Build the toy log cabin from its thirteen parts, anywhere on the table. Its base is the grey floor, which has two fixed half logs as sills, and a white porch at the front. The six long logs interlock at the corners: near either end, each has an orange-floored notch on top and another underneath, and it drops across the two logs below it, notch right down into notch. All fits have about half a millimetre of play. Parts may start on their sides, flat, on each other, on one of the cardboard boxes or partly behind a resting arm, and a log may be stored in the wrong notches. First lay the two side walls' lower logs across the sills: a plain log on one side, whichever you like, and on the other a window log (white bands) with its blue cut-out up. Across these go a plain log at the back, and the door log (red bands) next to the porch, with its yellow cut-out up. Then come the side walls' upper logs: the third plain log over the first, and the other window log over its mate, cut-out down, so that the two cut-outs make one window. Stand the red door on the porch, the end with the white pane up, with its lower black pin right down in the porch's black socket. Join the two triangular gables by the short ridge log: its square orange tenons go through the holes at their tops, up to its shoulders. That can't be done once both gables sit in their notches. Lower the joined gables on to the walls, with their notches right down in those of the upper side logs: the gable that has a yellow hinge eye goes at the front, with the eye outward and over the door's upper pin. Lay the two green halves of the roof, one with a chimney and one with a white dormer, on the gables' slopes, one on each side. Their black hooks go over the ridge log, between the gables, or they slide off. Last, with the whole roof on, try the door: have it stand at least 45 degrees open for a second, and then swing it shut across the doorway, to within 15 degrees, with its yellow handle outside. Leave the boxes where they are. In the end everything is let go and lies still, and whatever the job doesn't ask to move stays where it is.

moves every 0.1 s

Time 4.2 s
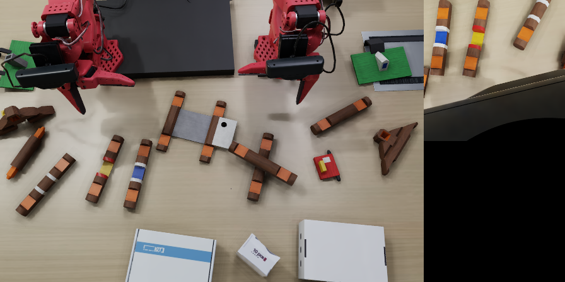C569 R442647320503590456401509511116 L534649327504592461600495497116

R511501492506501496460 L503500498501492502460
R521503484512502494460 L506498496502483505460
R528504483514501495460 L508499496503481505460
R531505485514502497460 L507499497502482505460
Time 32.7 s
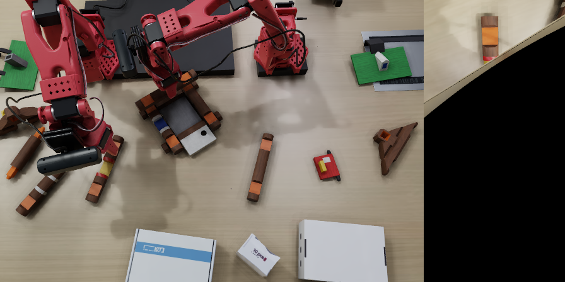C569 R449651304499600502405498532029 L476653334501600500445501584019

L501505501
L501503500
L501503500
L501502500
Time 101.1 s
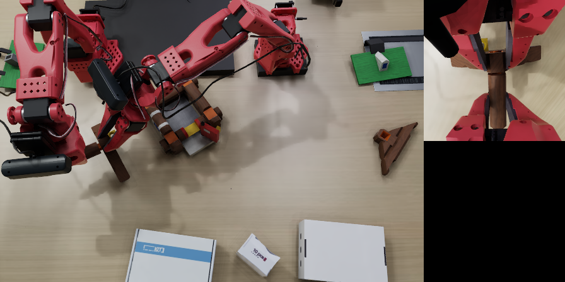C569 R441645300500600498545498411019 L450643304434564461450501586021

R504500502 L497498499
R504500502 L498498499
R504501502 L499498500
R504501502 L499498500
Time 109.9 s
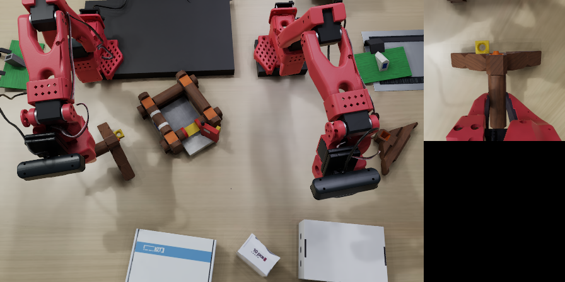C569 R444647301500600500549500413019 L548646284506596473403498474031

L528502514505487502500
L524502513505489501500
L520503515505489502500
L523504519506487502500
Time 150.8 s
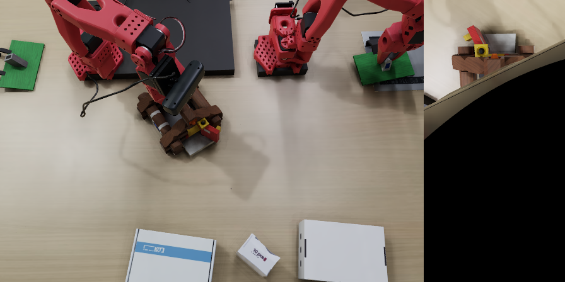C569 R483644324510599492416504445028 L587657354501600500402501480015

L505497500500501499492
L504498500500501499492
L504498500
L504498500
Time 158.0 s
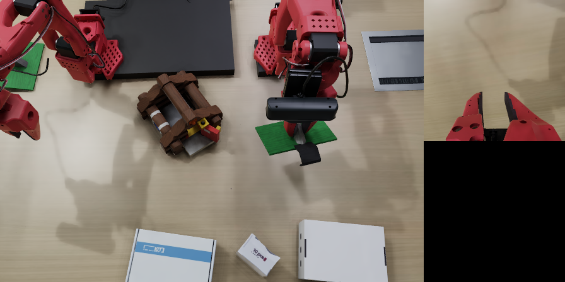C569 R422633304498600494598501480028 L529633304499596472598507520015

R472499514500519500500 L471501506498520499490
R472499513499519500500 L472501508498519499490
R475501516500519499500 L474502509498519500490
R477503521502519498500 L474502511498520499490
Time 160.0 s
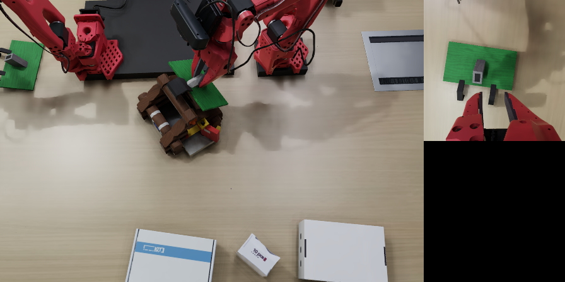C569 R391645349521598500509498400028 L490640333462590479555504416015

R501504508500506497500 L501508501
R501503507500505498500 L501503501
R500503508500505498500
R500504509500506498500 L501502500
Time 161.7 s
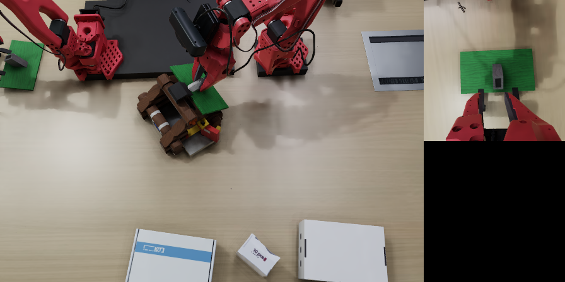C569 R391648356527596497492499400028 L490643333465591480554503416015

L498498496
L498497498
L498497498
L498497498
L499497498
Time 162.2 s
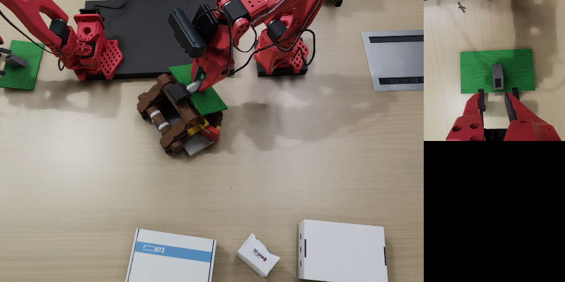C569 R391648356527596497492499400028 L490643332464591480554503416015

L500498499
hold
hold
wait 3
R506507499500500495500 L500503501
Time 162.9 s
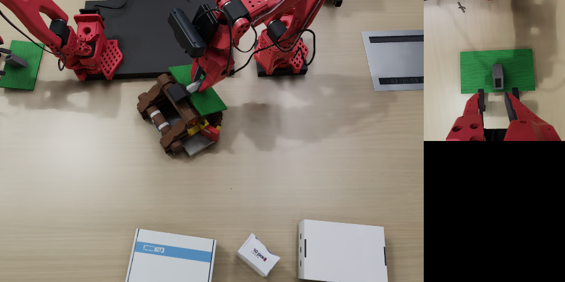C569 R392648356527596497492499400028 L490642332464591479554503416015

R510514499499500491500 L500505503500500501490
R510514499499500491500 L501507504
R506508499500500495500 L502505503
R504507499500500497500 L501505502
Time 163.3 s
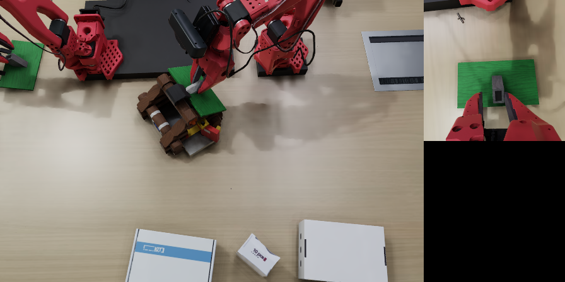C569 R395652356537593496491499400028 L489643332462590478554503416015

R503508500500500497500 L500505502
R504508500500500497500 L501505502
R503507500500500498500 L501505502501500498490
R503506500 L501506502
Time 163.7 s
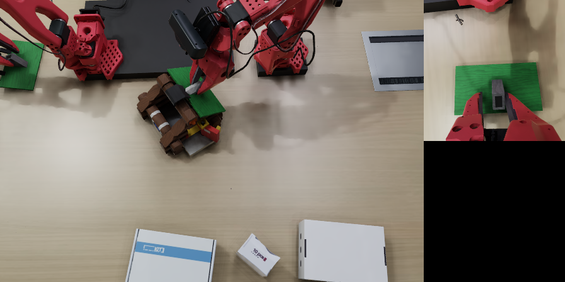C569 R396655355541591495491499400028 L489644332461590478554503416015

R502504500 L501508500
R501502500 L502509499501498499490
L503508501
L503505502
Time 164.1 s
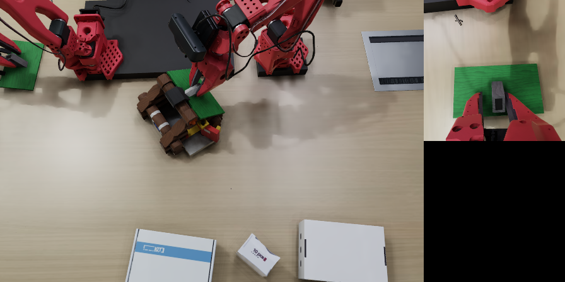C569 R397656355541591495491499400028 L489645332461590478554503416015

L502504501
L502504501
L502503501
L502503502
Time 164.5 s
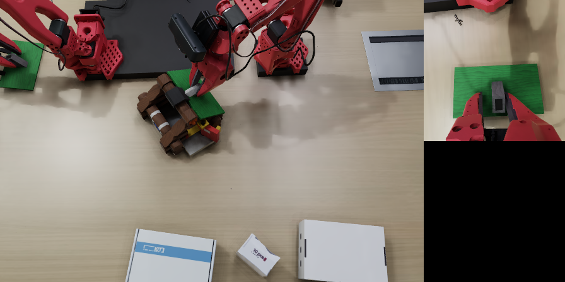C569 R397656355541591495491499400028 L489645332461590478554503416015

L502503501
L501502501
L501502501
L501502501
hold
R498499502499500501477 L502500499500501499514
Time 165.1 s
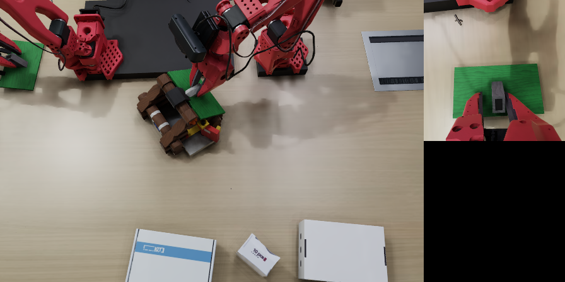C569 R397656355541591495491499400024 L489646332462590478555503416016

R497499504499499501477 L504500498499501499511
R498499503499499501486 L502499499499501500508
R499500501499499501493 L500498499
R499500501500500500493 L500498500
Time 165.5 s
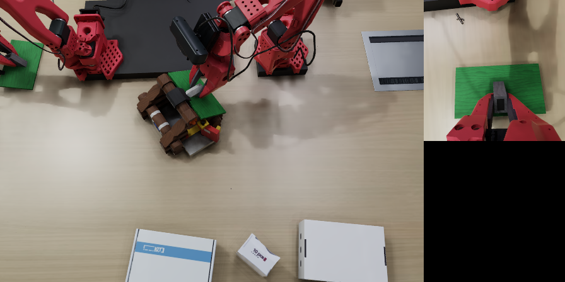C569 R396656356541591495491498400014 L490646331463590478556503417024

R499499500500500500493 L500498500
R500500500 L500498499
L499498499
L499497499
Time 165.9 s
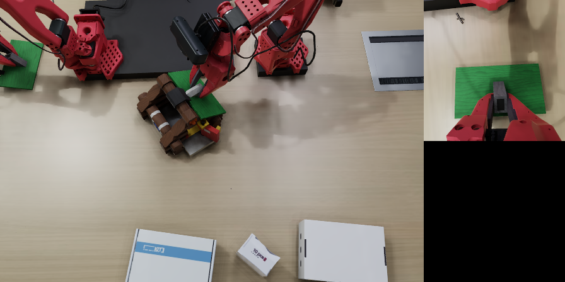C569 R396656356541591495491498400014 L490646332463590478555502416024

L499498500
L499498499
hold
hold
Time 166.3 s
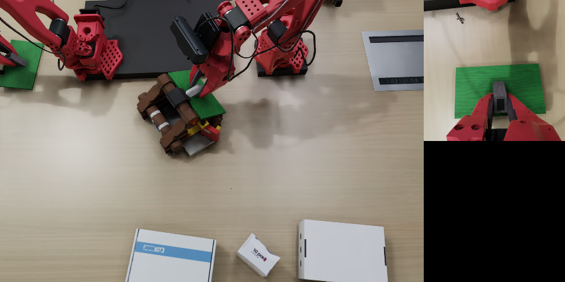C569 R396656356541591495491498400014 L490646331463590478555502416024

R502489500500500501490 L502488501499500501500
R503479500500500503490 L504478503499500502500
R501474495501497508490 L510476498500496501500
R499474491501493513490 L515478493500492499500
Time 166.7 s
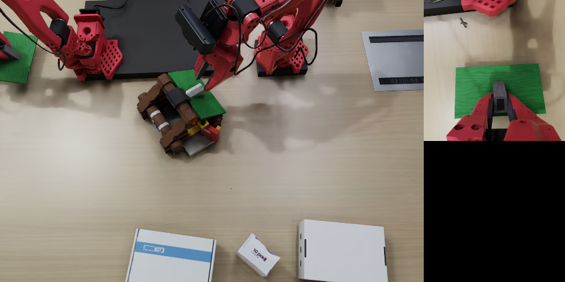C569 R396648356532595496493498400014 L494639331464591477558502419024

R497478490501492513490 L515489489502489497500
R497485491500493511490 L512498487503488497500
R498489492500494509490 L510503488503489496500
R499494495500496505490 L506502493502494497500
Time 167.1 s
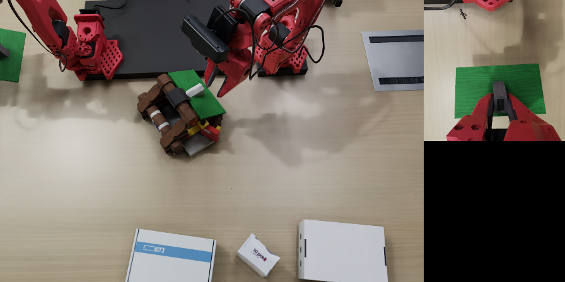C569 R395642353518598498501498400014 L498638327471592474569502428024

R500495496500497503490 L505501495502495498500
R500493495500497504490 L506502495502494498500
R500493495500496505490 L506502495502495498500
R501494496500497504490 L506502495502495498500
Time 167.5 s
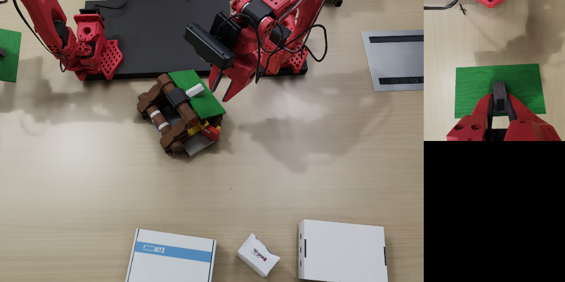C569 R395640352513599499505498400014 L501638324474593473574502433024

R501494495500497504490 L506502496503495498500
R501494495500497504490 L505501496502495498500
R501495496500497503490 L505501496502496498500
R501497498 L503501498502498499500
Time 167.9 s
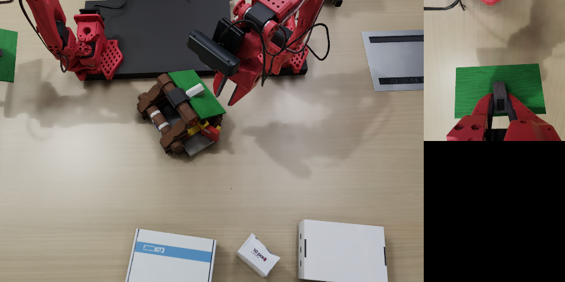C569 R395638350508600499508499400014 L503639323477594473578502438024

R501499498
R501499498
hold
hold
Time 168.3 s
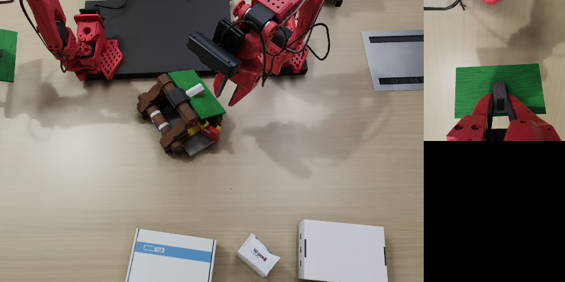C569 R395638350507600499509499400014 L503639323477594474578501438024

hold
hold
R500492495500496506490 L509502494502493498500
R499484490499493513490 L517503487504485497500
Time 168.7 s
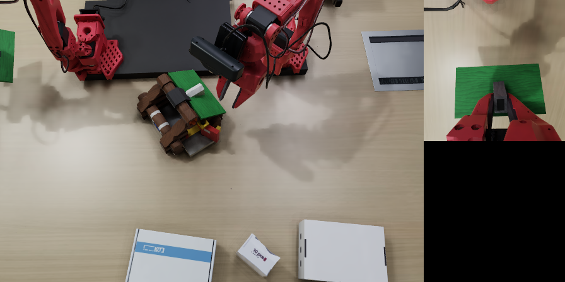C569 R395635349501600499512499401014 L505639321481595475583501444024

R500489494499471509490 L521503486505483497500
R500498499501451502490 L522503487505483497500
R501501500502447499490 L522503489505483497500
R500500500502447501490 L523503491505483498500
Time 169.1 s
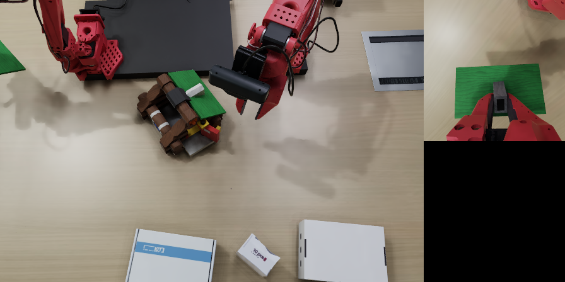C569 R395634347496600499574502432014 L515641316491597478594501466024

R499500490501463500490 L523503492505483498500
R499500479500478500490 L524504493505482498500
R501500474500481500490 L524504495505483499500
R503500475500481499490 L524503497506483499500
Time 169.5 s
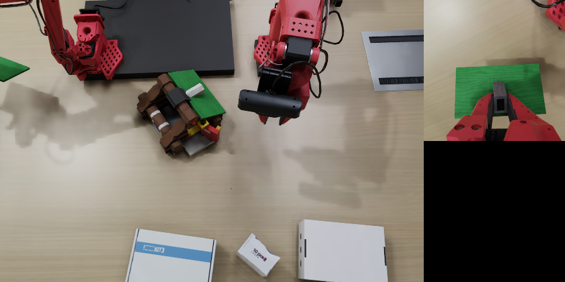C569 R396634339496600498593503464014 L525642314498599485600500491024

R505501475500480499490 L524503499506483499500
R507501476501481499490 L523503500505483500500
R508500475500481500490 L513502500503490500500
R507500475500481500490 L503500500
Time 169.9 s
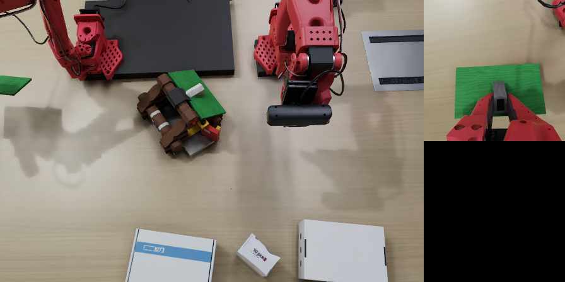C569 R399633329497600497600503491014 L532643313501600491600500508024

R511501477501480500490
R515501479501480499490
R515500478500481500490
R514500477500481500490
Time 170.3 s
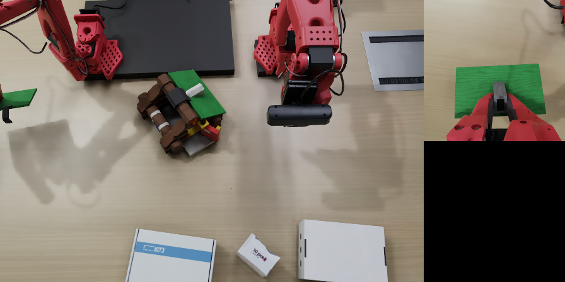C569 R405633319497600497598503520014 L532643314501600491600500508024

R516501479501480500490
R518501481501480500490
R520500484500481500490
R522500485501481500490
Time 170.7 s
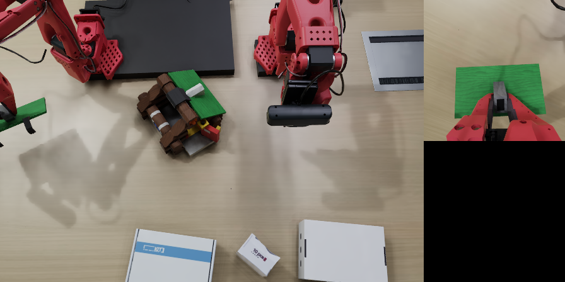C569 R413634312498600497588503547014 L532643314501600491600500508024

R523500486501480500490
R523501487501480500490
R524501488501481500490
R525501489501481500490
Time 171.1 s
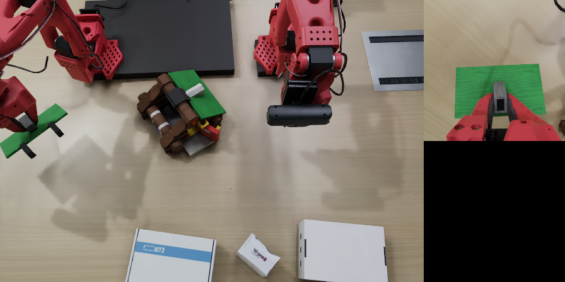C569 R423634307499600496571503570014 L532643314501600491600500508024

R525501490500481500490
R525501490500481500490
R526500493500480500490
R527500496500480500490
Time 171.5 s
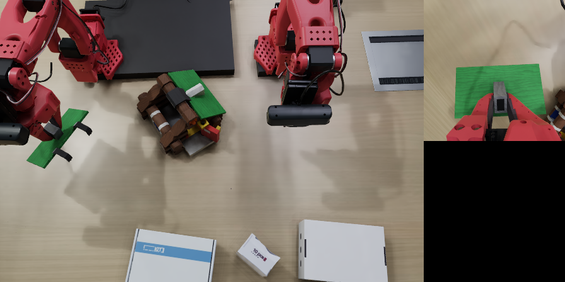C569 R434634304500600496548503588014 L532643314501600491600500508024

R527500497500481500490
R527501497500481500490
R527501500500481500490
R527501504501481500490
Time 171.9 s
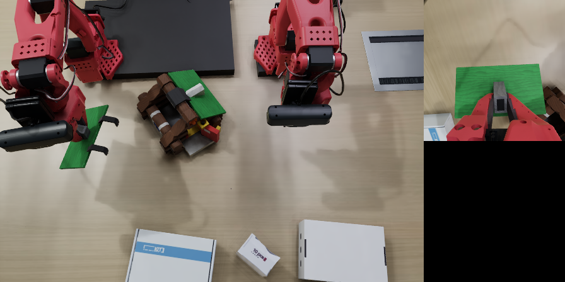C569 R446634304500600496522504598013 L532643314501600491600500508024

R527500506501480500490
R527500506500480500490
R527500507500481500490
R527500507500481500490
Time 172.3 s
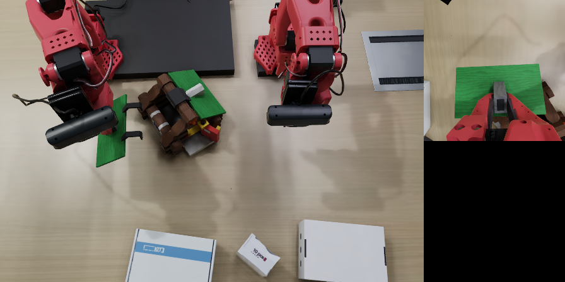C569 R457633307501600496493504600013 L532643314501600491600500508024

R525501510500481500490
R523501514501481501490
R524501514500480501490
R523501512500482500490
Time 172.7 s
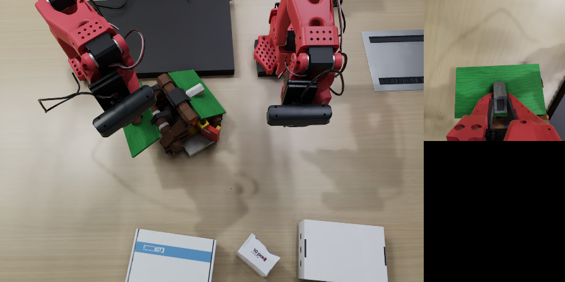C569 R467634312502600496465504594013 L532643314501600491600500508024

R514500508500489500490
R510503508501491501490
R509505509502490502490
R509505509503491503490
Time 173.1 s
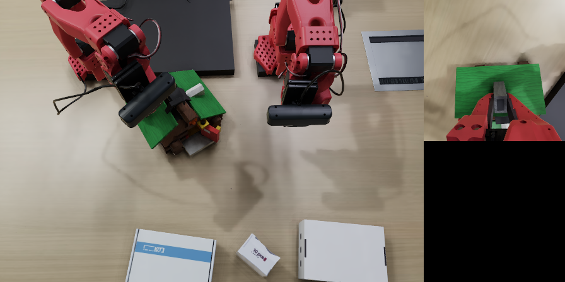C569 R472634316501600498452503588013 L532643314501600491600500508024

R507505507502494503490
R505504505501495502490
R502505502
R501507501501499501490
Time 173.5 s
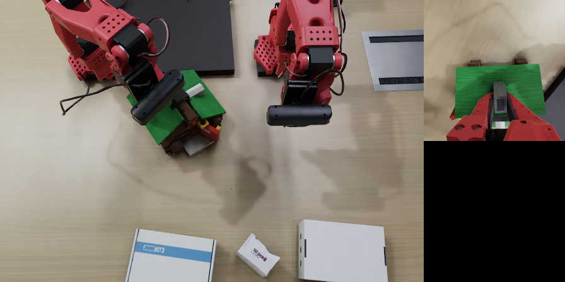C569 R473636318499600499448500585013 L532643314501600491600500508024

R500508500
R500509500501499501490
R500508500
R501505500
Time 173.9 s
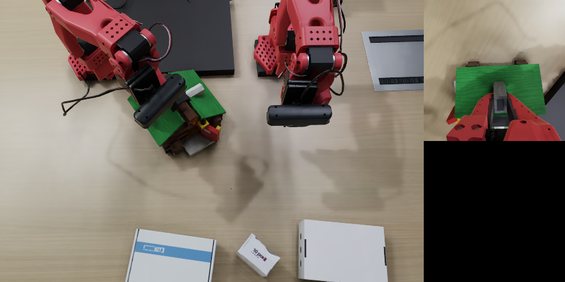C569 R473638318499600500447499585013 L532643314501600491600500508024

R501502500
hold
hold
hold
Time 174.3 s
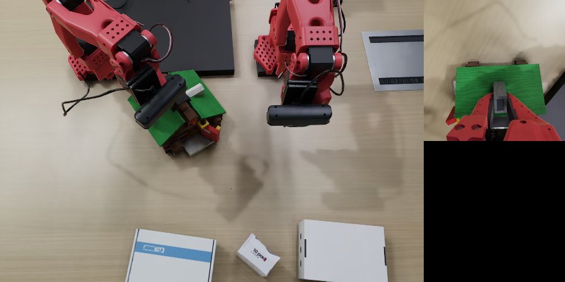C569 R473638318498600500447499585013 L532643314501600491600500508024

hold
hold
hold
R499505498501502501490
R498508496
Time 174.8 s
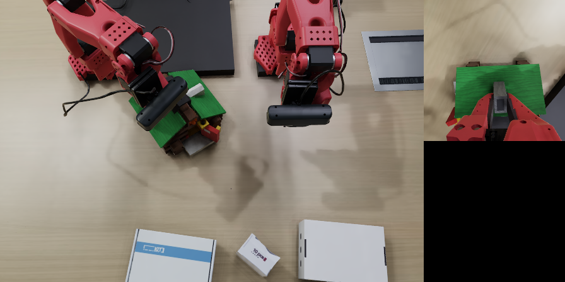C569 R474640318498600501447498585013 L532643314501600491600500508024

R497506497
R499504499500502500490
R499506499500503500490
R500506501500501501490
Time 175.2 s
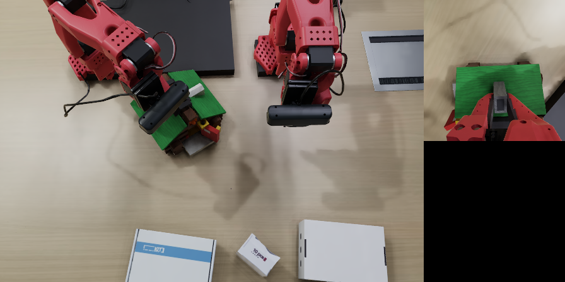C569 R474642317498600501446498584013 L532643314501600491600500508024

R502505503
R502503502
R500504501
R500506500
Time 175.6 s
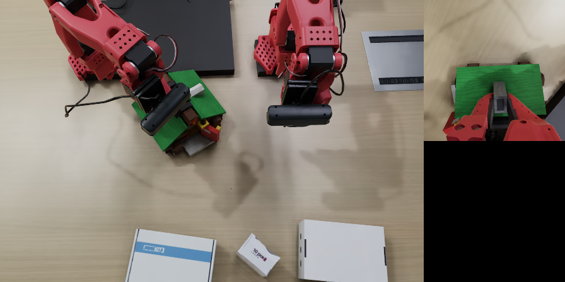C569 R474643318498600501447498585013 L532643314501600491600500508024

R499504500
hold
hold
hold
R499499501500500500514
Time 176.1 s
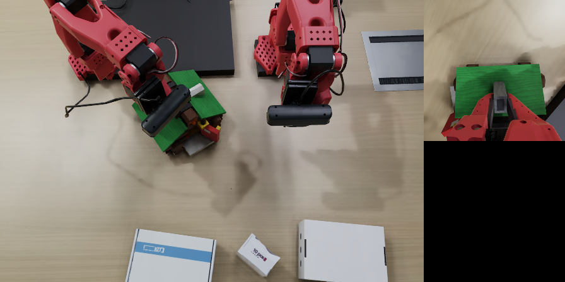C569 R474644318497600501447498585014 L532643314501600491600500508024

R499497502499500499511
R499497502499500499509
R500498501
hold
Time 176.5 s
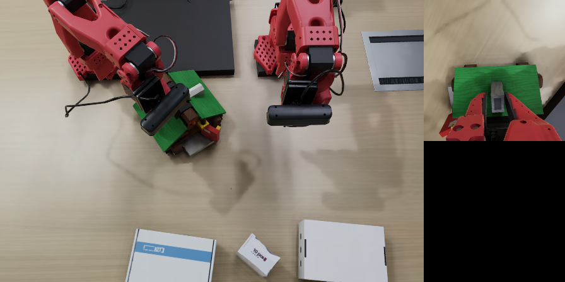C569 R474644318497600501447497585023 L532643314501600491600500508024

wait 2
R500488500 L495499499500497501500
R501477499498500498500 L489499498501495501500
R494474494497505496500 L492500499501474503500
R486478490496511496500 L497500500501453504500
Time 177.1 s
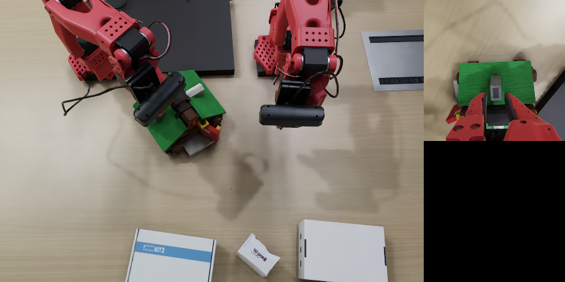C569 R472637318500600499450501586023 L530643313501600492592503538024

R478493487496515496500 L499500501501447504500
R473505487496517496500 L499500501500447504500
R471510491497518497500 L499501501500447504500
R471508493497518498500 L499500501500447504500
